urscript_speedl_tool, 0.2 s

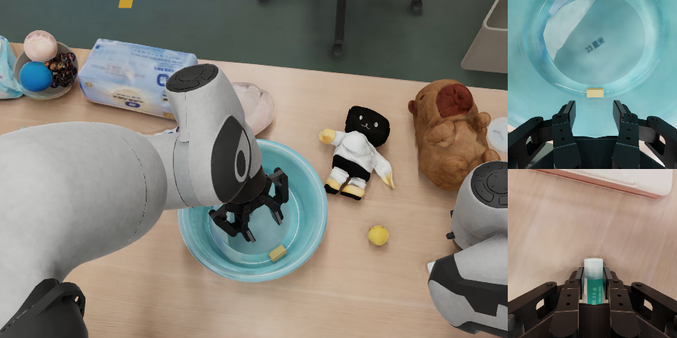R 374 991 122, 22 96 -15, 26 -21 -94, 21. L 14 933 168, 28 87 -41, 83 0 56, 45. Camera 1020, 0 96 27, 100 0 0

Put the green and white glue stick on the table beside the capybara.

speedl(in_tool([0.000, -0.004, -0.059, 0.01, -0.01, 0.01]), a=5) # right
rq_move(140) # right
speedl(in_tool([-0.002, 0.001, 0.108, -0.02, 0.00, -0.06]), a=5) # left
rq_move(119) # left
